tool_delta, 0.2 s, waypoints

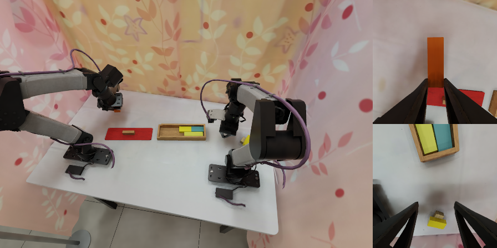R 173 626 442, -8 100 5, 25 -3 97, 65. L -337 618 563, -5 95 32, 99 2 10, 28. Camera 707, 0 80 60, 100 0 0

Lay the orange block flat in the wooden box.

R481496495500498502507 L488531491490499525490
